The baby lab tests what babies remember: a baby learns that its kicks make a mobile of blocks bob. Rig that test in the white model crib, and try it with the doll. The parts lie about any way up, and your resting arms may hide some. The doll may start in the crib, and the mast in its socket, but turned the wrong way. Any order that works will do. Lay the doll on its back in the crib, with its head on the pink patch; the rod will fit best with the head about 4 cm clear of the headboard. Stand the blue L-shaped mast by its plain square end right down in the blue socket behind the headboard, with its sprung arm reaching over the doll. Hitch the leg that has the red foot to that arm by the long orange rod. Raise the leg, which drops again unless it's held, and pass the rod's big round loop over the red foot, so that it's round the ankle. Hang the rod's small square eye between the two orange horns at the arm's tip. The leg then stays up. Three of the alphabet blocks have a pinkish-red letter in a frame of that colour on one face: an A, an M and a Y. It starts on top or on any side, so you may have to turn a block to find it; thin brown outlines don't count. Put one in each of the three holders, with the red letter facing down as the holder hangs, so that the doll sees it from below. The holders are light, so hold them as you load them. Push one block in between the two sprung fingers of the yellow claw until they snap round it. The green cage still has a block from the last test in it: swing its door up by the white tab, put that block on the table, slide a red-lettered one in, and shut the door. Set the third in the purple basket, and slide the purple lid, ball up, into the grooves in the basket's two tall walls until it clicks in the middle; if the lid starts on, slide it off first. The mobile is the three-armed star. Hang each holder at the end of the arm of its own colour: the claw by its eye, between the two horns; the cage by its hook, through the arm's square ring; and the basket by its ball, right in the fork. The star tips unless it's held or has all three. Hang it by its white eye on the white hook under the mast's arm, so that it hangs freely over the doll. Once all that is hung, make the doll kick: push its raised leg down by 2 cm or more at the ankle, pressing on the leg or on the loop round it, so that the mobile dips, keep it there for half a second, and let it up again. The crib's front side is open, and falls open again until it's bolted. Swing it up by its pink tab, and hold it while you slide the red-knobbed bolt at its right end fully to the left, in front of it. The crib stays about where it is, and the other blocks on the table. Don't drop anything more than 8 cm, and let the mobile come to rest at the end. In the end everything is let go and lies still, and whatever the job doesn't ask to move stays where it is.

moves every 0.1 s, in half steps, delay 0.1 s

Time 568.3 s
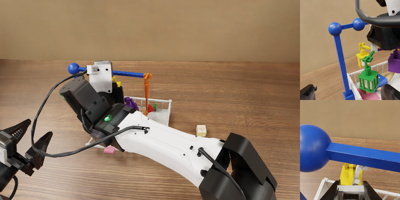C553 R464619357495537593600500506022 L428614318547497588588516455059

R511498523
R515498523
R515500523
R518498522
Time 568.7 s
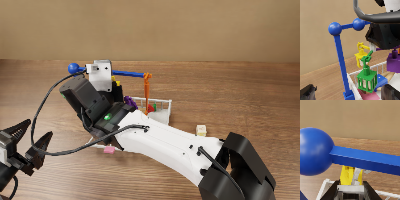C553 R463619357493537593600501507022 L428614318547497588588516455059

R518500522
R518500522
R518500522
R517500519
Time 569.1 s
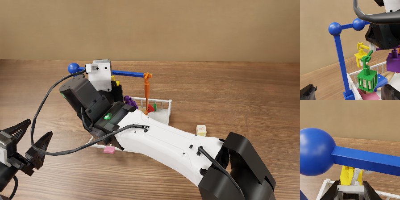C553 R463618357493537592600500507022 L428614318547497588588516455059

R517500519502506501490
R517500519502506501490
R514500511
R512500503
R512500499
R511500492
R511502487
R509502482
R509502482
R510502478
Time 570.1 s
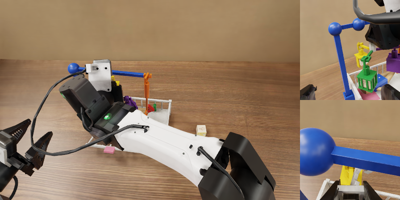C553 R463619357494537593600500507022 L428614318547497588588516455059

R510500474
R507500472
R504496473
R503492475
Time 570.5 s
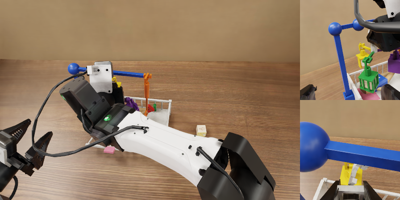C553 R464619357495537593600500505022 L428614318547497588588516455059

R505494476
R504494478
R504492478
R502484481
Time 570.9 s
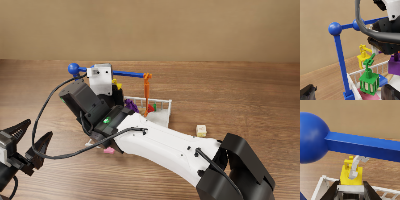C553 R463622355496538592600498505022 L428614318547497588588516455059

R504478487
R507478495
R505484498
R502496501
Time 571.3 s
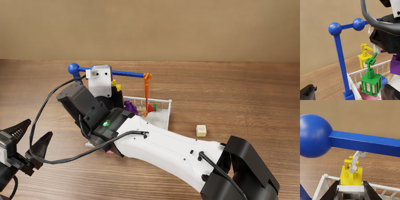C553 R464618354496536593600500504022 L428614318547497588588516455059

R500504500
R499506502
R499506502
R499506502
R499506502
R499506502
R499506502
R499506502
R499506502
R500506500
R500506500
R499504502
hold
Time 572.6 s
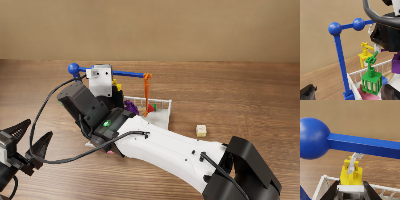C553 R464618354496536593600500504022 L428614318547497588588516455059

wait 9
R499500506
R501498512
R500498513
R501496521
R501496525
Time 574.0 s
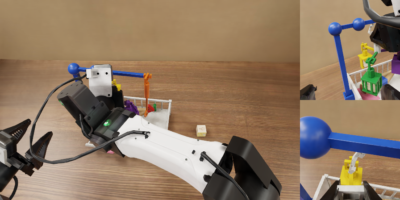C553 R464618354495537593600501505022 L428614318547497588588516455059

R500496522
R497504514
R496506509
R496506509
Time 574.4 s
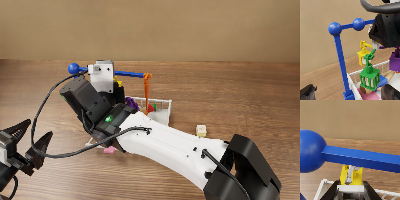C553 R465617356495537593600501504022 L428614318547497588588516455059

R496506509
R497504507
R499506506
R500502504
hold
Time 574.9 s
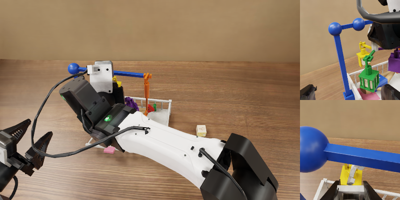C553 R464618357496537593600500505022 L428614318547497588588516455059

hold
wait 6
R500500504
R500500509
R500500513
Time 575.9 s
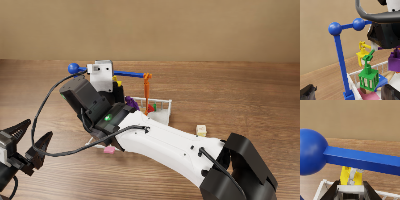C553 R464618357496537593600500505022 L428614318547497588588516455059

R500500513
R503502517
R506504521
R503504512
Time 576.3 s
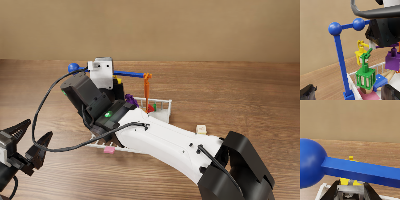C553 R464618360496536593600501504022 L428614318547497588588516455059

R500502504
hold
hold
hold
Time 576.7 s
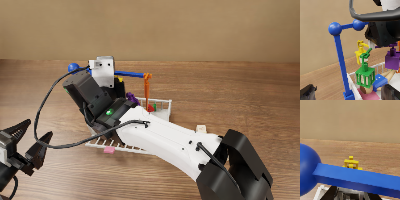C553 R465618361496537593600500505022 L428614318547497588588516455059

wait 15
R500506500
R500512500499500497490
R503514499
R502516501
R500522500500500500490
R500520500
R503526499
R505528498
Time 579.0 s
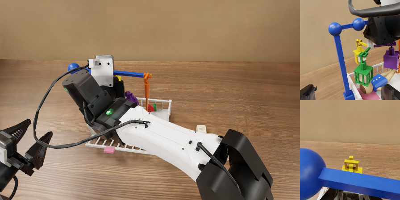C553 R464617361495535593600502505022 L428614318547497588588516455059

R504528497
R504528497
R504528497
R505526498
R503520499
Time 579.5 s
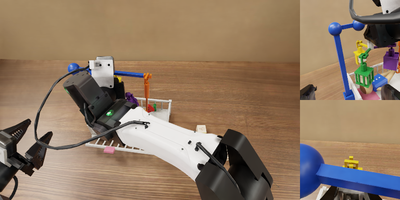C553 R464619361495536593600501505022 L428614318547497588588516455059

R503514499
R503512499
R503512499
R500512500
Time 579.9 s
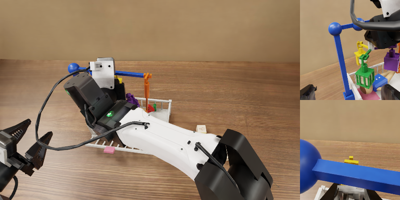C553 R464619361496536593600501504022 L428614318547497588588516455059

R500510500
R498508499
R498508499
R500508500
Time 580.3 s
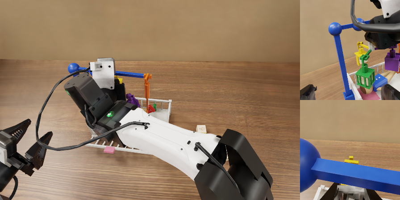C553 R465620361496536593600501504022 L428614318547497588588516455059

R498508499
R498508499
R498506499
R498506499
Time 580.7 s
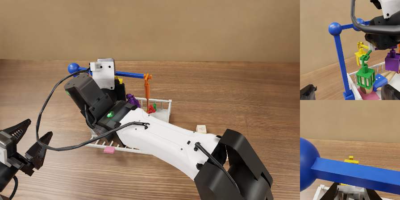C553 R465620361496536593600500504022 L428614318547497588588516455059

R498506499
R498504499
R498504499
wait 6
R500500500500500500517
R500500500500500500517
R502498501500500500512
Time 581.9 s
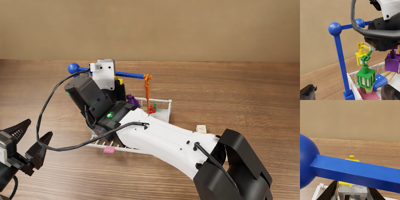C553 R464622361495537593600499505037 L428614318547497588588516455059

R504488502
R504480502
R504480502
R504480502
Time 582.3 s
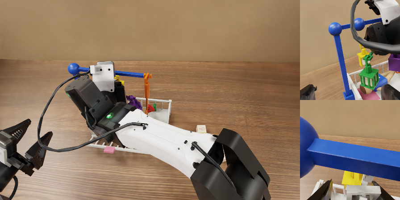C553 R464623361495538592600499505037 L428614318547497588588516455059

R502482501
R502476487
R501470474505500504500
R502470477
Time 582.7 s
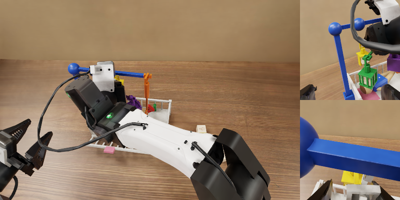C553 R464624360496538592600498506037 L428614318547497588588516455059

R503466470
R501458465506500505500
R502458468505502504500
R503460470505502504500
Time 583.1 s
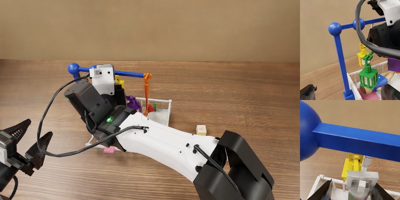C553 R464623357495539592600497506037 L428614318547497588588516455059

R504462473505502507500
R504462473505502507500
R505462471505504507500
R503464470506504505500
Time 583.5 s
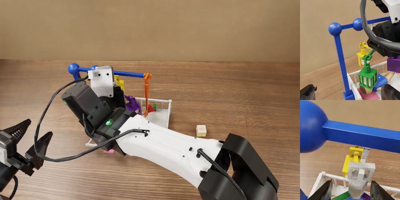C553 R464621355495538592600498507037 L428614318547497588588516455059

R504468473505504504500
R506470478503502504500
R507470486505502504500
R508468488505502504500
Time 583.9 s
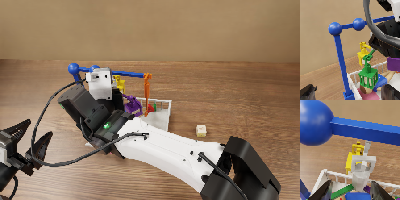C553 R464621353495539592600498506037 L428614318547497588588516455059

R506470487505502504500
R505470489505502504500
R504474491505502504500
R503486493
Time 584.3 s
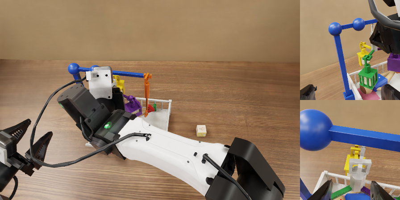C553 R464618352495537593600500506037 L428614318547497588588516455059

R502498496
R500504500
hold
R497504501
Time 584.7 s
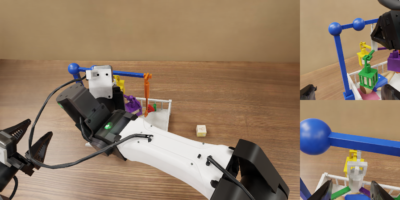C553 R465617351495536593600500505037 L428614318547497588588516455059

hold
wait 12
R518520486497500496480
R538538472495500493480
R554550457493502492490
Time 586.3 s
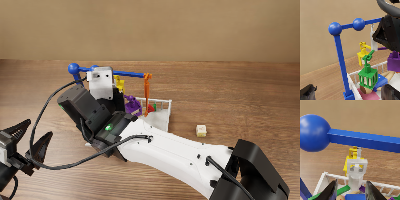C553 R467623349496539592600497505018 L428614318547497588588516455059

R560530454
R560516454501502503500
R544502468
R543512472
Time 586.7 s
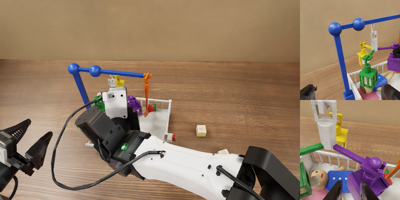C553 R476631342498541591600494505018 L428614318547497588588516455059

R546524469
R551532465
R552536472502504501500
R552540476
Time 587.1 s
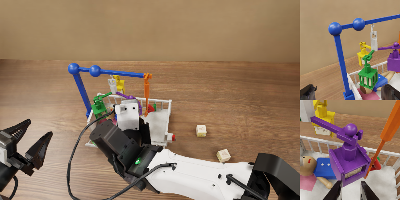C553 R482638338498541591600495505018 L428614318547497588588516455059

R548542483501504503500
R543542490
R535534501501504503500
R528532507501504503500
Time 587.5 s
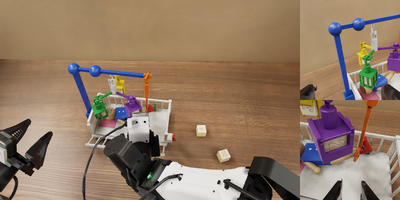C553 R487645334497539592600496504018 L428614318547497588588516455059

R522524509
R518532513
R514536516496502498500
R514538516
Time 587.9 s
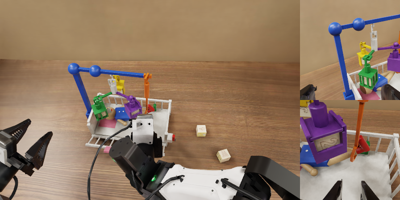C553 R489647336498537593600500502018 L428614318547497588588516455059

R513536515495502496500
R508530515
R507528517
R506524521496498498500
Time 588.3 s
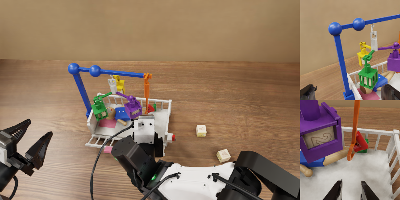C553 R490650337499538593600499501018 L428614318547497588588516455059

R503520521
R502520519
R500518513
R499512511
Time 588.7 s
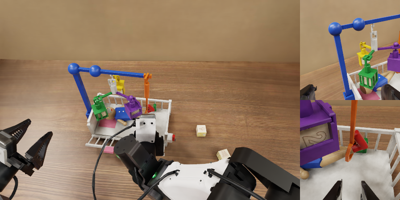C553 R490652339499538593600500501018 L428614318547497588588516455059

R499508511
R501508512
R501506512
R500504509
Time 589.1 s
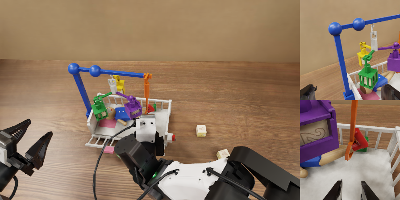C553 R491653340499539592600499501018 L428614318547497588588516455059

R496500505
R496498505
R496498503
hold
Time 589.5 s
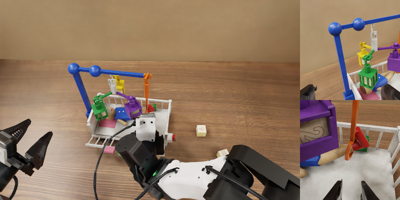C553 R490653340498539592600499502018 L428614318547497588588516455059

hold
hold
R502510510
R502520519501502498500
R500524527501502498500
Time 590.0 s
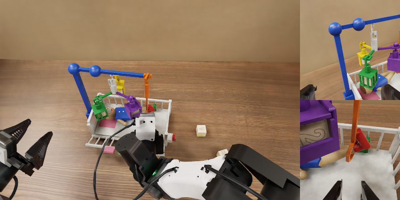C553 R490654342499538592600499502018 L428614318547497588588516455059

R499518526503500499500
R498508519
R499506515
R497506514503498499500
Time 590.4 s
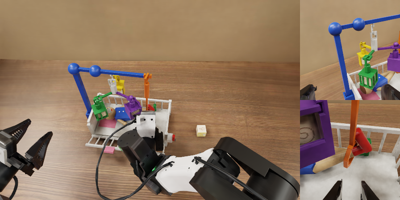C553 R490657346499537593600499501018 L428614318547497588588516455059

R497506516
R497506514
R499504515503498499500
R497500514
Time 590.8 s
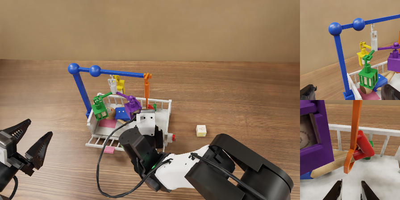C553 R490657349499535594600500501018 L428614318547497588588516455059

R498502508
R499502502
hold
hold
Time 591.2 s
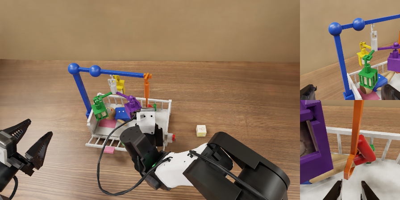C553 R490657350498535594600499502018 L428614318547497588588516455059

R496502505
R494504508
R496506513
R497506514
R499506515
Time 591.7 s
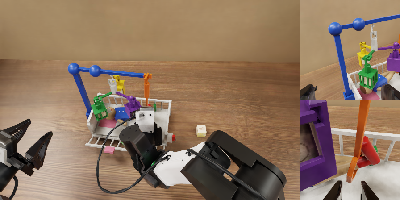C553 R489658352498535594600499502018 L428614318547497588588516455059

R499506515
R499504511
R500502504
hold
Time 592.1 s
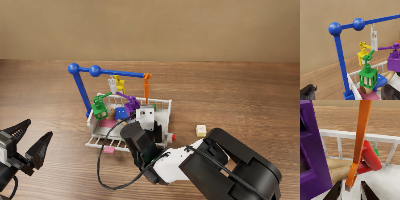C553 R489659353498535594600499502018 L428614318547497588588516455059

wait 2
R498500499500498500495
R498500499500498500495
R500500500500498500492
R500502500500500500493
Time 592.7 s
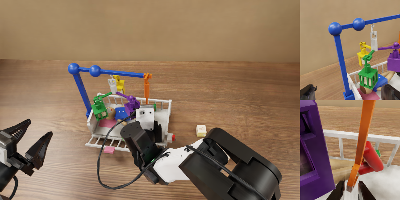C553 R489659353497535594600500503010 L428614318547497588588516455059

R503502499500500500495
R503502499500500500495
R501502498500500500495
R503502499500500500495
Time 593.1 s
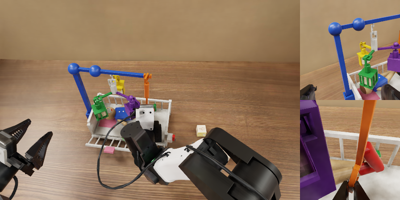C553 R489659353497535594600500503006 L428614318547497588588516455059

R503502499500500500505
hold
R503504499
R503504499
R504504497
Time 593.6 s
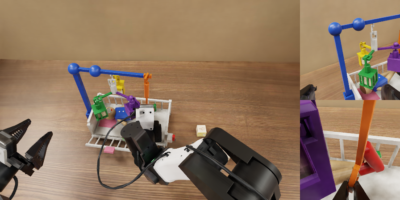C553 R489658354497535594600500503006 L428614318547497588588516455059

R504504497
R502504496
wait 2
R504512497497500496500
R504522495
R504532495495500496500
